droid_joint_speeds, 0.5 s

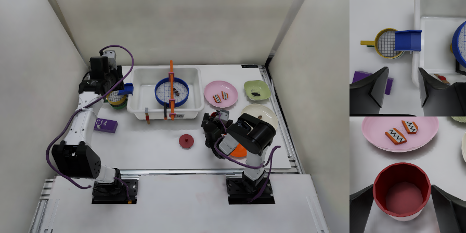R joints 42 108 21 67 59 18, 335 -193 51, 93 -32 -16, -33 -94 0, 86. L joints -2 82 81 -38 -3 -4, 399 296 270, 79 2 -61, 4 -100 3, 46. Camera -201 36 959, 52 0 -85, -1 -100 0

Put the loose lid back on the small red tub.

[0.08, -0.21, -0.03, -0.23, 0.07, 0.06, 0.00, 0.00, 0.00, 0.00, 0.00, 0.00, 0.00, 0.47]
